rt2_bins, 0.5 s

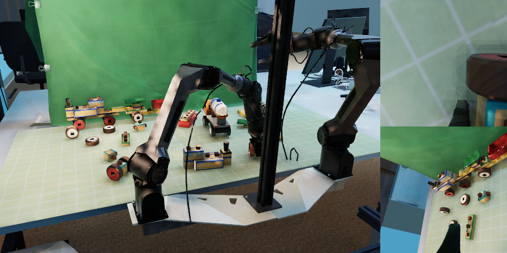R 307 -189 342, 70 65 -30, 14 -53 -83, 72. L 162 -135 30, -11 -20 -97, -89 46 1, 52. Camera -689 424 499, 88 -31 -36, -33 -94 0

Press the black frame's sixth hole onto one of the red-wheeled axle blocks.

0 156 110 109 108 143 117 108 133 132 152 127 127 129 121
